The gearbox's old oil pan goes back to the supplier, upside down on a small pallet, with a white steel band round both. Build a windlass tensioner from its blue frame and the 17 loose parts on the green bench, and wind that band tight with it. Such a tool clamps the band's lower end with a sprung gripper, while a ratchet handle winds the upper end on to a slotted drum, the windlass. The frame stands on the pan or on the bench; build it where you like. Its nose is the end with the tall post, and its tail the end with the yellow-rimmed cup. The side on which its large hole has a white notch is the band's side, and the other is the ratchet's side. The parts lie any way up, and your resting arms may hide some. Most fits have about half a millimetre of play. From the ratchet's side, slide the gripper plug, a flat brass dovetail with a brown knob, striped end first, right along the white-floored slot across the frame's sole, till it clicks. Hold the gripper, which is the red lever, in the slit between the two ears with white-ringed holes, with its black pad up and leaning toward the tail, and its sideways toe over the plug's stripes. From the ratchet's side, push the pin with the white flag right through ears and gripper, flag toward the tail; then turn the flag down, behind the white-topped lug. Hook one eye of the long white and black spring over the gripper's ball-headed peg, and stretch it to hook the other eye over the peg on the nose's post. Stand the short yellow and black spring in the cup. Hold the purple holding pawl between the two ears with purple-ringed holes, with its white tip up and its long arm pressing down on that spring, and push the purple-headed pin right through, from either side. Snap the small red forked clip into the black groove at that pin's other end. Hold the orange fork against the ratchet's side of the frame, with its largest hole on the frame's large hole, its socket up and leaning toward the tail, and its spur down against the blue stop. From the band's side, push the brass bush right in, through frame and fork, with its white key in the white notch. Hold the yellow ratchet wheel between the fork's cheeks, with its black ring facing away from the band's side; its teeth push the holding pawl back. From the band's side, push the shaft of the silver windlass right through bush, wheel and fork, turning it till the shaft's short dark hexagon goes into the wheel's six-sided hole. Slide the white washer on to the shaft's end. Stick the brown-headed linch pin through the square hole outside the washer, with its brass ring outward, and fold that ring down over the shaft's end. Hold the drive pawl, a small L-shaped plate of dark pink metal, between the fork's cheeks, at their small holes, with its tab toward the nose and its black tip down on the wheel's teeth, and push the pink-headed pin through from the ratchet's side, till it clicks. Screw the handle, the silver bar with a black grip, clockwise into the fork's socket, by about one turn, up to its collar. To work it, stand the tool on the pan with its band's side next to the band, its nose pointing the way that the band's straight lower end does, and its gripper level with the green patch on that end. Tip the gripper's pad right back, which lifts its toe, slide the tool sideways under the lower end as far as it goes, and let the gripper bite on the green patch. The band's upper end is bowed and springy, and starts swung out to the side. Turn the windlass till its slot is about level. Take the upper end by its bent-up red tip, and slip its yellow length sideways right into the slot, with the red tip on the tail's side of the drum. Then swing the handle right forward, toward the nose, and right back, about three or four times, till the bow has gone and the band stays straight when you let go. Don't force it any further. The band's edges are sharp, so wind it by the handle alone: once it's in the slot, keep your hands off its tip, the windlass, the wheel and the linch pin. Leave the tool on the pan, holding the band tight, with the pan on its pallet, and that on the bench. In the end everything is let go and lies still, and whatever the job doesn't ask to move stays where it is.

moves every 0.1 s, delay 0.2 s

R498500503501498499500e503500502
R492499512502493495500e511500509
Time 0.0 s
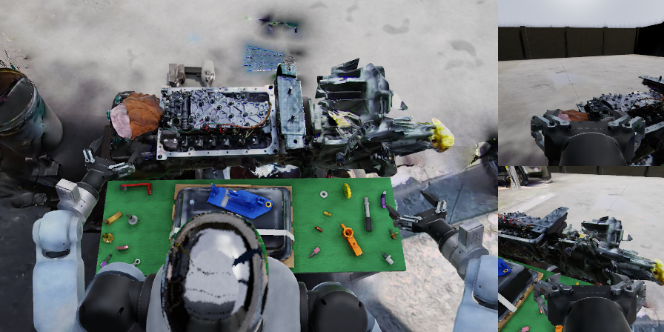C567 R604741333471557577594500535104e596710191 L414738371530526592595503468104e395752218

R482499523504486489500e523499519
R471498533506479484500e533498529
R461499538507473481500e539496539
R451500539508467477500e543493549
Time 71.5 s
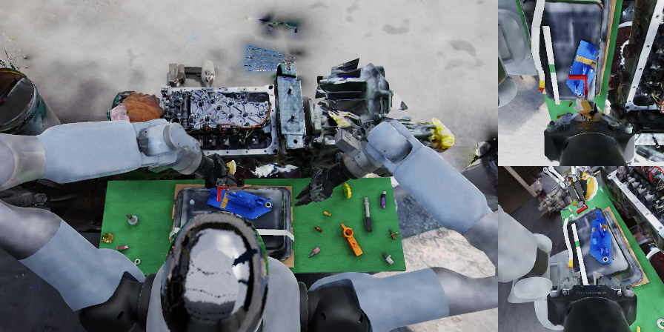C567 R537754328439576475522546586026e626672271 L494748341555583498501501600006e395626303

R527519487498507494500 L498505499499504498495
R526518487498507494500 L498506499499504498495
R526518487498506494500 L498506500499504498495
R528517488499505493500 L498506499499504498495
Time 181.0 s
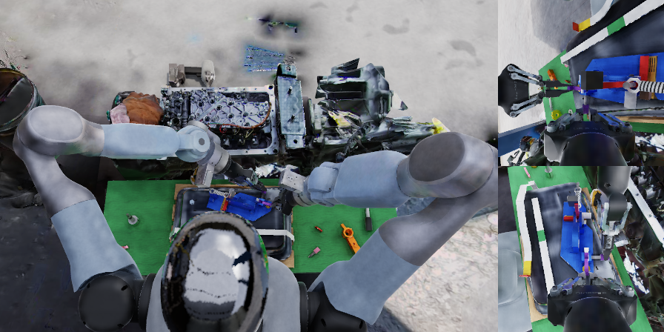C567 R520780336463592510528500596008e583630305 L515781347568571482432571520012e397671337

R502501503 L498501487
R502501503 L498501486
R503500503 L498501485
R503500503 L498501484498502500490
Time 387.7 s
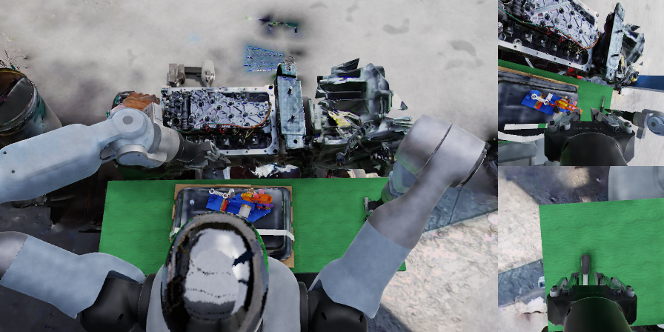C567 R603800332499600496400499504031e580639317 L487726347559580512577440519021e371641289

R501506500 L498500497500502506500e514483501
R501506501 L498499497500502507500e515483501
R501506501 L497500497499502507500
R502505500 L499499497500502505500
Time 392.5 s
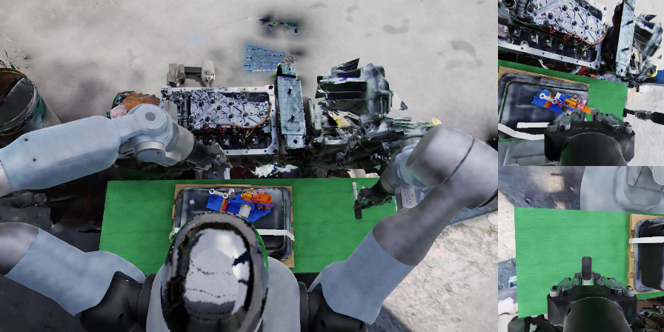C567 R582777334475596492403475499020e578625303 L488731346549587509585451516021e380633294

R474474506500498508490 L503504500e506494500
R475476506500499508490e484491498 L501505500
R473477505500498508490e482492501 L501504500
R474478505500498508490 L501505499
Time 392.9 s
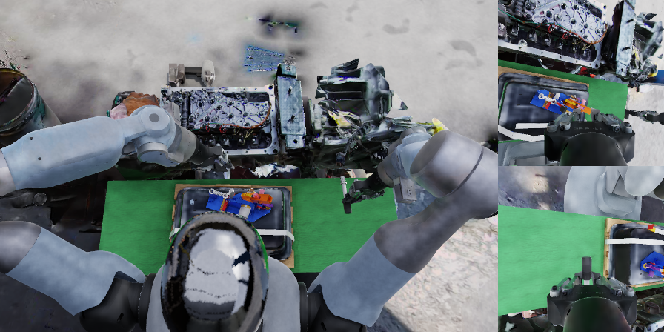C567 R571767336463592491407463498020e576622299 L490732346549587509585451516021e382631295

R473478505500499509490 L501505499
R472479506500499509490e491495499 L501504500
R470480505500498509490e488496502 L501503500e506494498
R471482505500498508490 L501503500e507493498
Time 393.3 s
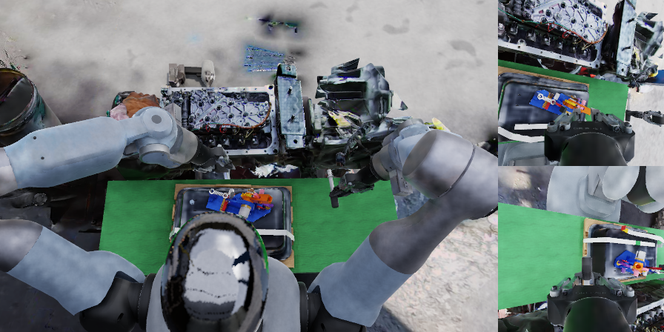C567 R560758338452587489413451496020e573620298 L490733346549587508585451516021e383631296

R470484504500499508490 L500503500
R468483505500499509490 L500502500
R468484503500498509490 L500502500
R467485503500498509490e492499503 L501503500
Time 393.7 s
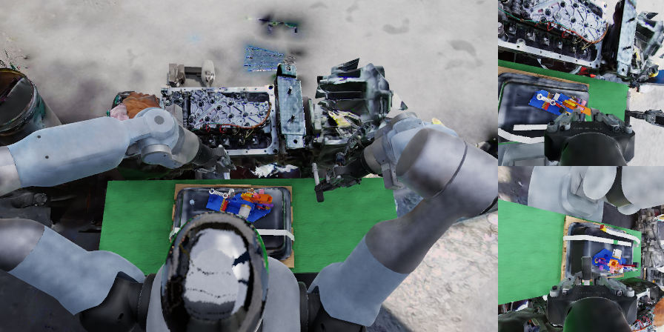C567 R547752339442580488420441495020e570619299 L491734346549587509585451516021e385630296

R465486502500499509490e490499505 L501504500
R466489501500499508490 L501503500e506494498
R465490500500499509490 L501503500e507493497
R464490500500498509490 L500503500
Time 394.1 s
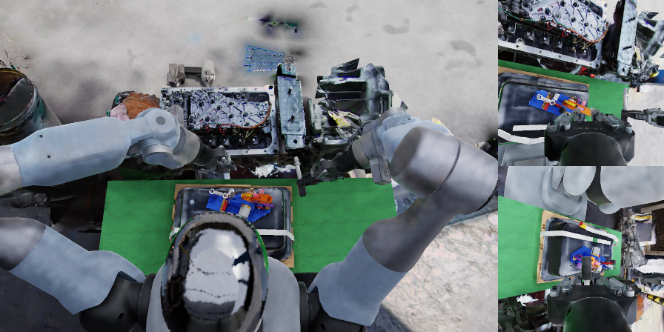C567 R534746341432573488428431493020e568619300 L491735346549587509585450516021e386629296

R465491499500498509490 L500502500
R464492499500499509490 L500502499
R463493499499499509490 L500503500
R464494498499498508490 L500504500
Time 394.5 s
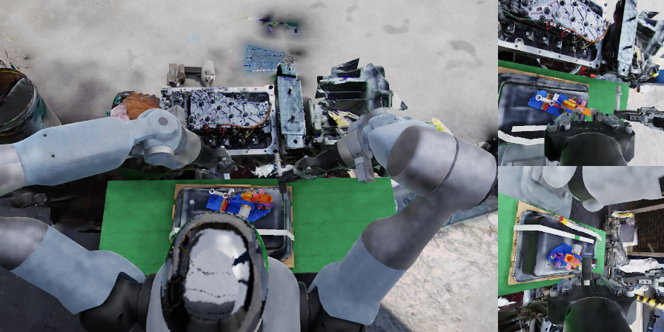C567 R520742342424564487437423492020e568620302 L492735346549587509585451516021e388628296

R466495498500498508490 L500504500e506494498
R468496497500499507490e506506506 L500503500e507493497
R473498496500499506490e507506505 L500502499
R478497496500499505490
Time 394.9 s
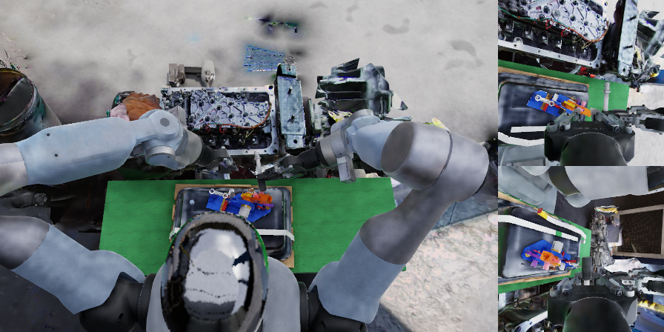C567 R506740342418555486446416491020e568622305 L492736346549587509585451516021e389627297

R486499497499500503490
R489502497 L500501500
R490505497
R491505496e504504503 L500502500e506495497
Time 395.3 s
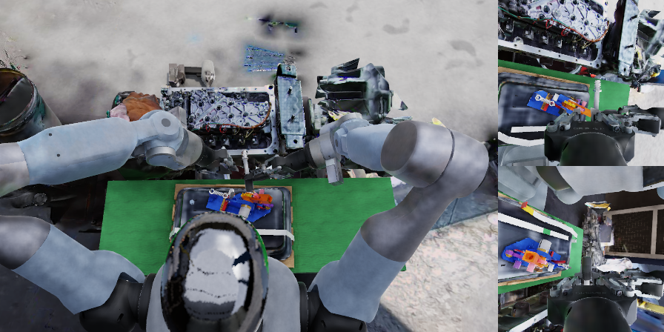C567 R499739342415551486450414491020e569624306 L492737346549587509585451516021e390626297

R493504496e507504501 Le506494497
R493502497
R494502496
R495503497
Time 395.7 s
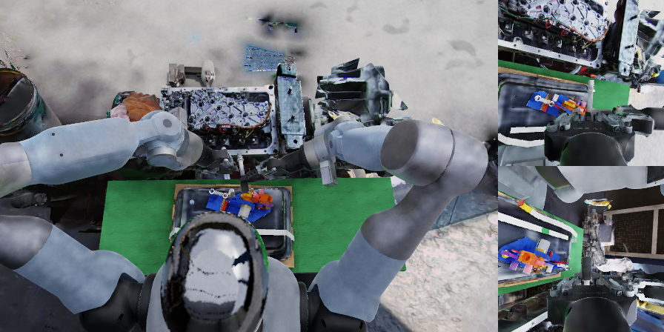C567 R496741341415551486450414491020e570625307 L492737346548587509585451516021e391625296

R495503497 L500501499
R495503497e505503501
R496502497e506503500 Le504496498
R498500497 Le504496498
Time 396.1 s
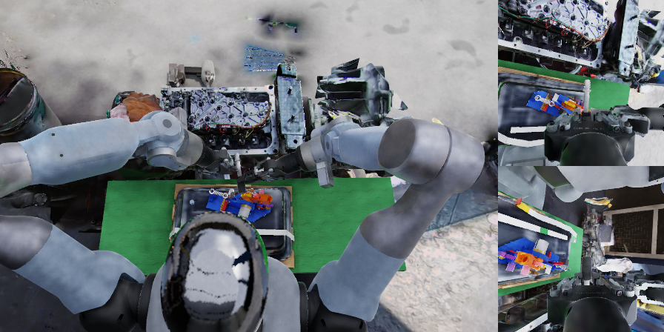C567 R495742341415551486450414490020e570625308 L492737346549587509585451516021e392624296

R499500497
R500500498
R500500498
R500500498
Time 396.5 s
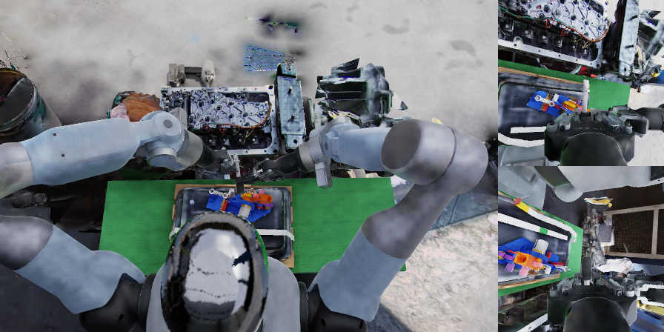C567 R494742340415551486450414491020e571626308 L492737346549587509585451516021e393624296

R500500498
R499500498
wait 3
L502505502501501499500
L504508503
L503510502
L502507501
L502506502
L503506502501501500500e511495504
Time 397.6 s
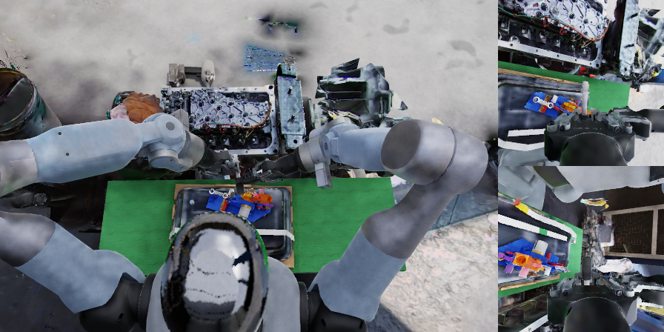C567 R494742340415551485450414491020e571626308 L494740347549587509585450515021e394624298

L503505502e512494502
L501505502
L502505502
L501504502
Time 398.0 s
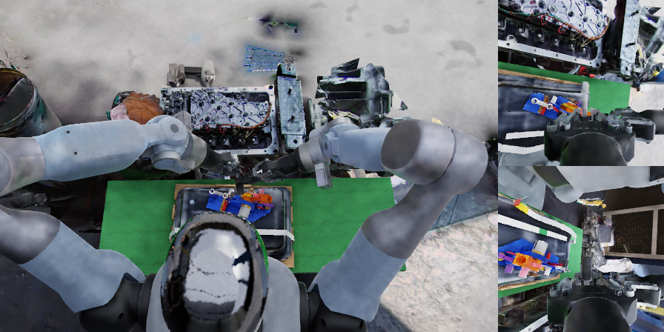C567 R494742340415551485450414491020e571626308 L495742347550586509585450514021e397623300

L501502502
L500500502500500500479
L500500502500500500479
L500500502500500500488
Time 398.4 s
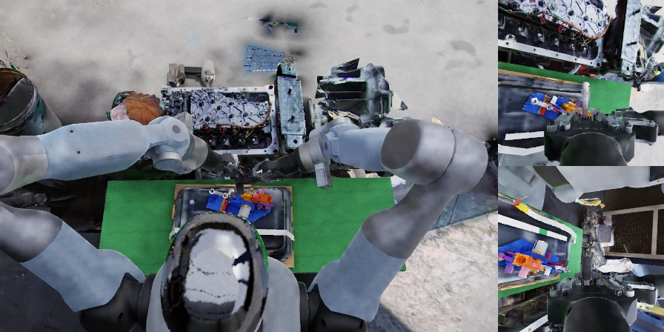C567 R494742340415551485450414491020e571626308 L495743347549586509585450514013e397623300

L501499502500500500491
L501499502500500500491
L501499502500500500491
L501499502
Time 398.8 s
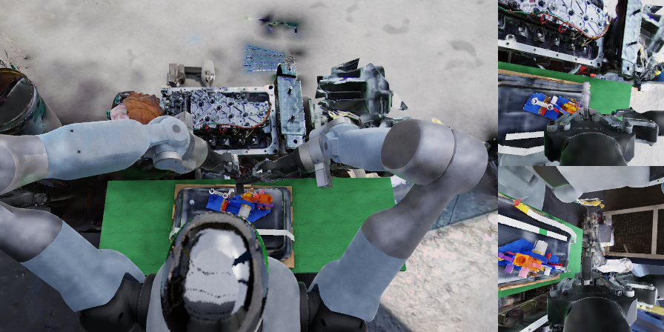C567 R494742340415551486450414491020e571626308 L495743347549587508585450514011e398623301

L501499502
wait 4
R500500500500500500514
R500500500500500500510
R500500500500500500508
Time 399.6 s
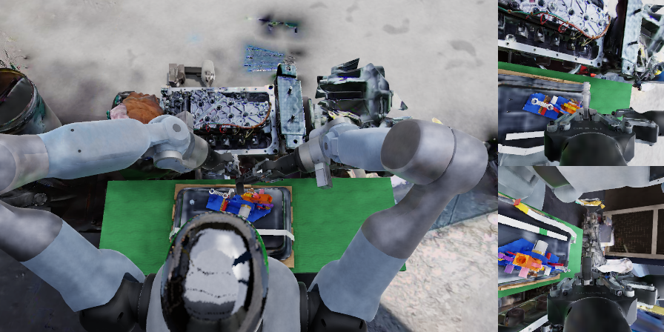C567 R494742340415551486450414491020e571626308 L495743347549587508586450514011e398623301

L499501498
L499501498
L499501498
L499501498
L499501498
hold
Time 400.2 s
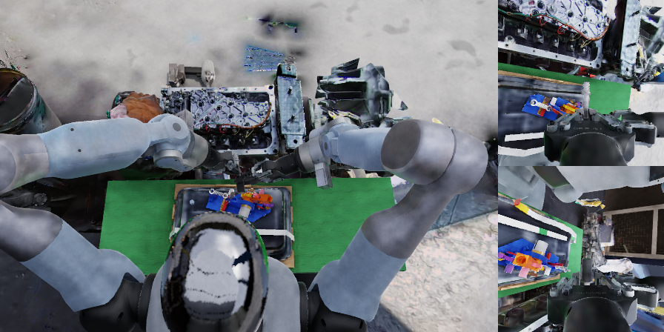C567 R494742340415551486450414491028e571626308 L495743348549587508585450514011e398623301

hold
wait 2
R508496501
R515491502
R522484504503498499500
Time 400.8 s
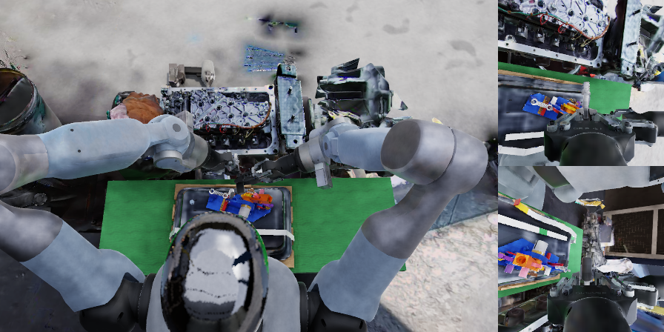C567 R495742339415551485450414491028e572625307 L495743347549587508585450514011e398623301

R526480504505495498500
R524477502508491497500
R522477500511488495500
R519477500513487495500e491483478
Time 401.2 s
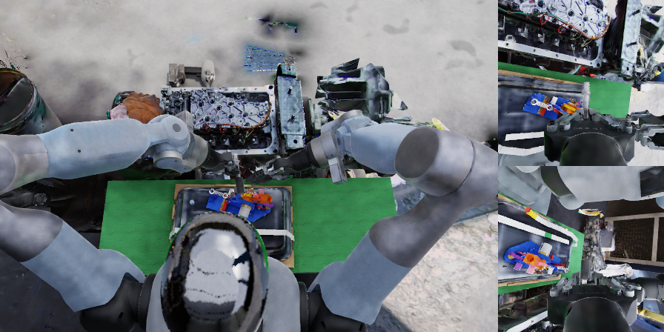C567 R504735339418554480449416482028e574622301 L495743347549587508585450514011e398623301

R519477501513487496500e490485480
R521481502513487495500
R520482504514488496500
R519484505514488497500
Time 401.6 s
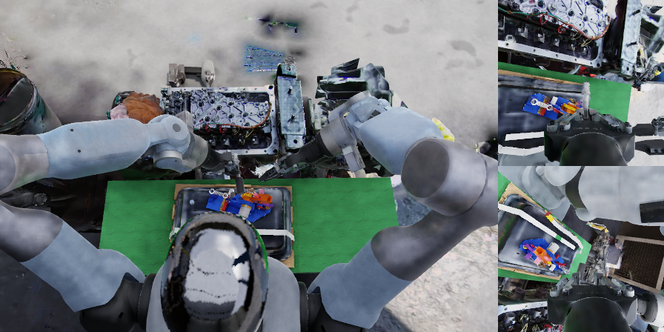C567 R513727337427563475450425458028e574617292 L495743347549587508585450514011e398623301

R519485505514487497500
R518488506515487498500
R517490507515488498500e518502482
R517493506515489499500e523505482
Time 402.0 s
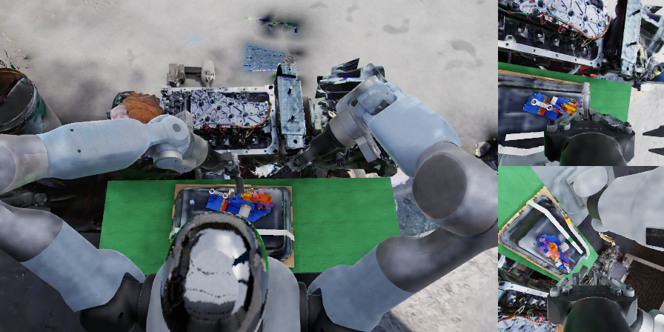C567 R520722338434571475457437435028e577615285 L495743347549587508585450514011e398623301

R516494507516489500500
R516498506516489499500
R516500505515489500500
R514503503515489501500e523510482
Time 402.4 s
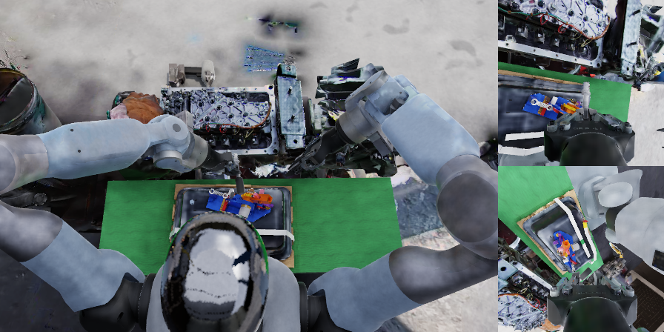C567 R528721341440577480469454417028e584617279 L495743347549587508585450514011e398623301

R514505502516490501500e526511480
R511506500517491502500
R512508499516491503500
R511511496516491503500
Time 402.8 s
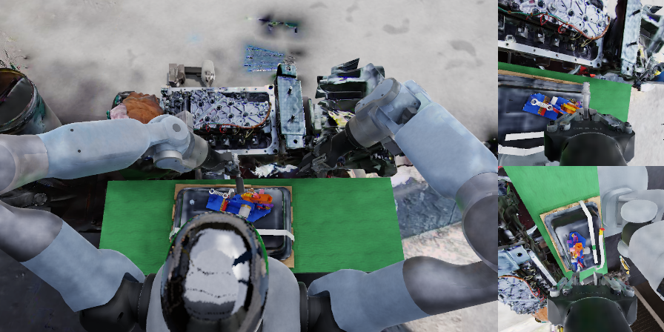C567 R534723342441580490483475404028e592620271 L495743347549587508585450514011e398623301

R510512495516492503500
R508512492516492504500
R508514491516492505500
R507514489516493505500
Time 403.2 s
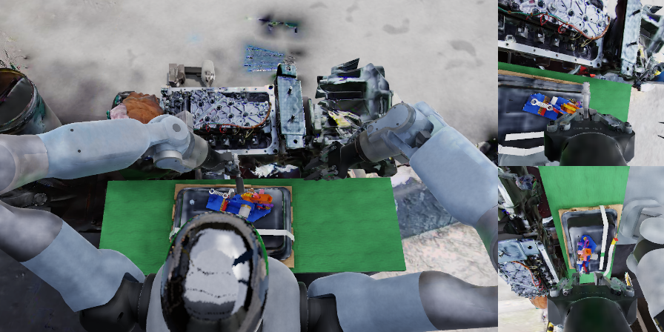C567 R538728341438579500497498400028e601627262 L495743347549587508585450514011e398623301

R507514487516494506500
R506514485517494506500
R505515484517494506500
R501507490509497504500
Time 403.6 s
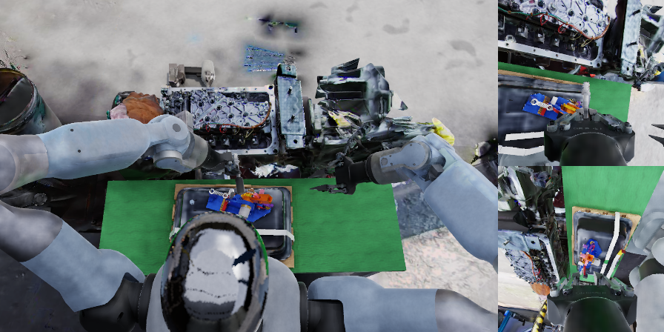C567 R543735336432572512507523403028e610635250 L495743347549587508585450514011e398623301

R501506491507498504500e513525478
R503507491510497504500e513529474
R501507490510497505500
R501504494507498503500
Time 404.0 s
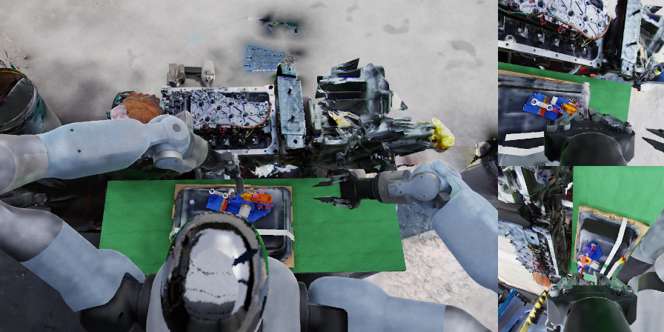C567 R544739332427566519510537408028e614643240 L495743347549587508585450514011e398623301

R501505495505499503500e506518486
R500505495504499503500e507522485
R498503496504499503500
R499502497504499502500
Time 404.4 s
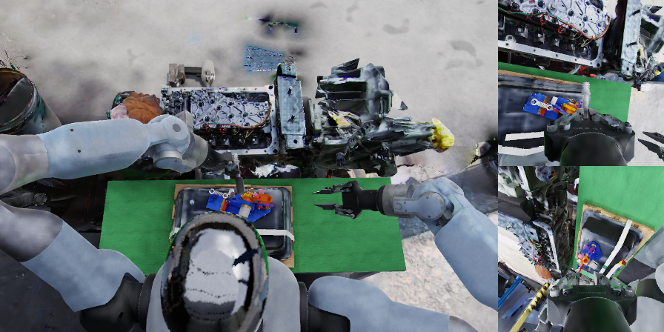C567 R545741329424562522511545412028e616650234 L495743347549587508585450514011e398623301

R499503496503499501500e503514489
R500503496503500501500e504517488
R499502498504500502500
R499501499
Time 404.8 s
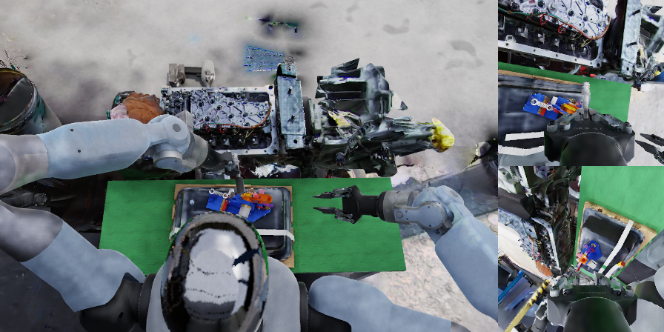C567 R545742328423559524511550414028e617654231 L495743347549587508585450514011e398623301

hold
Re503508497
Re503508497
hold
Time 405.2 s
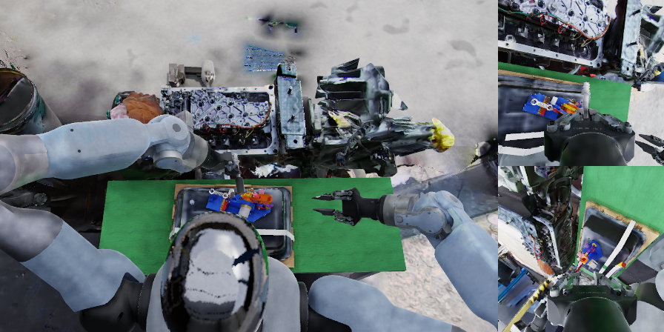C567 R545743327422558525511552415028e618656229 L495743347549587508585450514011e398623301

hold
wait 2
L498493502500498500491
L496487503499497500491
L501484510495491501491
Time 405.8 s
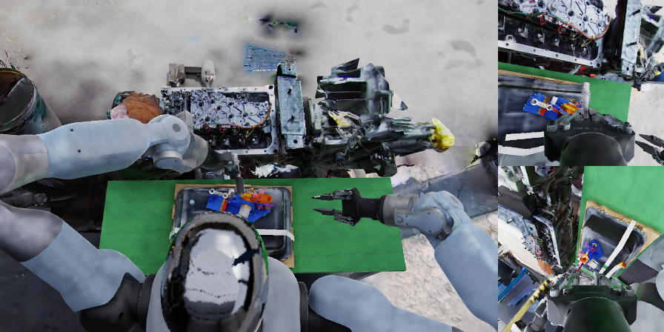C567 R544743327422558525511552415028e618658228 L495742347549587509585450515011e398623300

L507484517492486501491
L512487519492485502491
L513491516491485502491
L516497510489486503491
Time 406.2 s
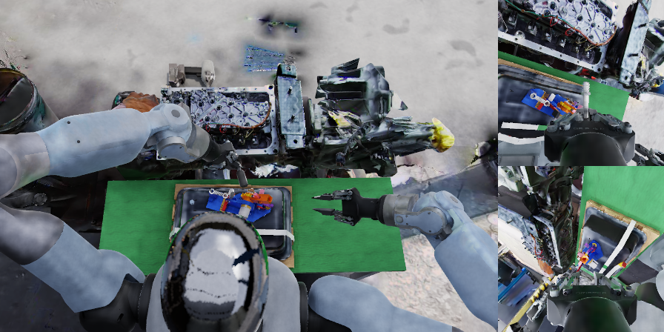C567 R544743327422558525511552415028e618658228 L496737352547588508581454535011e402620300

L517500506488486503491e527497514
L519504501487488502491
L520507498487488502491
L522510493486488502491
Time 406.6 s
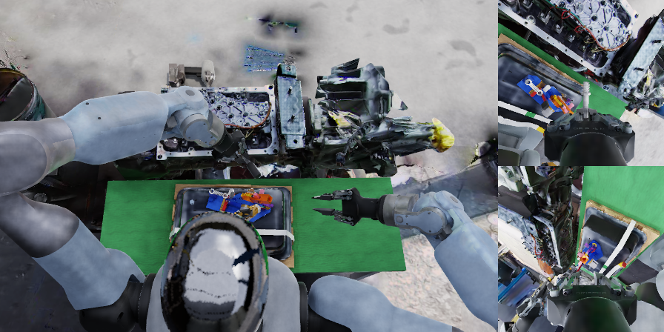C567 R544743327422558525511552415028e618658228 L503736353543590501573465558011e412619305

L523511489486489502491
L524513486485490502491e512518529
L525513483484491502491e508523533
L528513479482492501491
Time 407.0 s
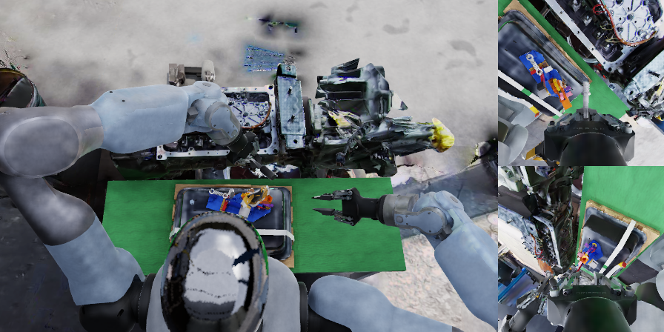C567 R544743327422558525511552415028e618658228 L511741350541591490562481576011e420622313

L528514478483492501491
L528514477483493501491
L526513476484494501491e506531530
L517509485490496500491e496529525
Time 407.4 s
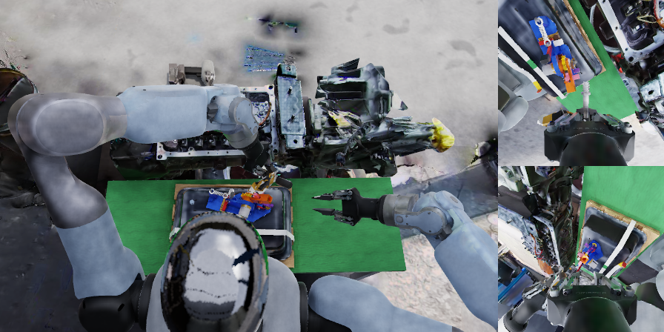C567 R544743327422558525511552415028e618658228 L521746341542586472552502585011e424630324

L516506485490497499491
L516505486490497500491
L515506485490497500491e502523517
L512505488492498500491e496524516
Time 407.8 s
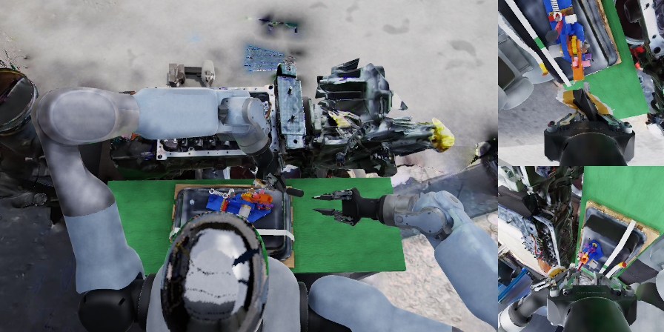C567 R544743327422558525511552415028e618658228 L528750334543582462547515587011e425639332

L509502492495499499491
L504504496
L501506499499499499491
L499507498e491517508
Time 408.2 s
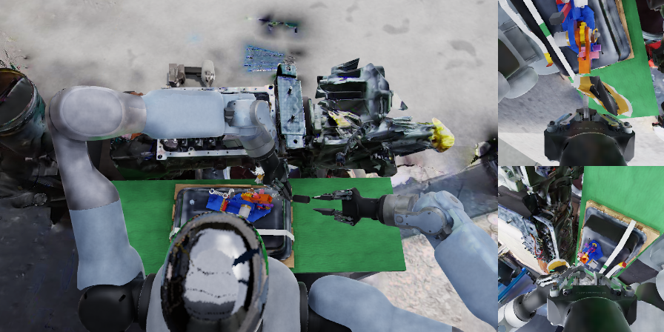C567 R544743327422558525511552415028e618658228 L531752331544579458545521587011e425646336

L498508497498500500491e489519509
L500506496
L500506497
L500504499499500500491
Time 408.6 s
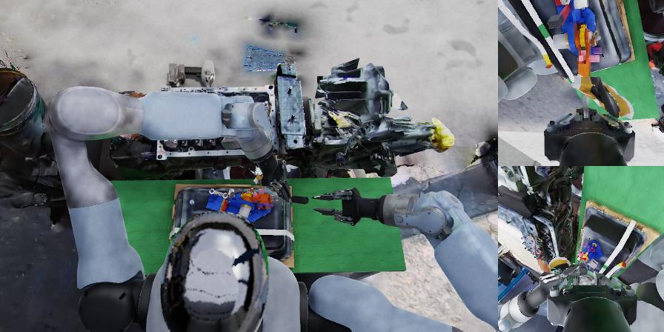C567 R544743327422558525511552415028e618658228 L530755331544578457545522587011e422650338

L500502499e495510504
Le495509504
L502499499
L502499499
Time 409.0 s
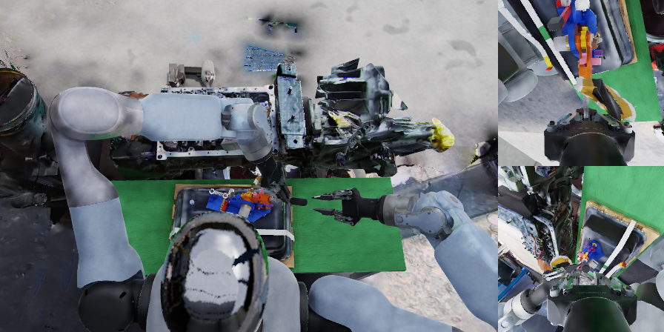C567 R544743327422558525511552415028e618658228 L529756331544578456545523586011e422652339

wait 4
L500500500
L499500500501500501491
hold
Le499502501
Le499503501
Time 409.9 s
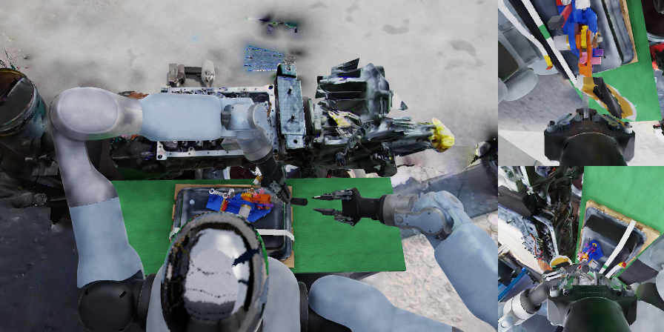C567 R544743327422558525511552415028e618658228 L529756331544579457544523587011e421653339

hold
L499501499
L498502500
L497502501
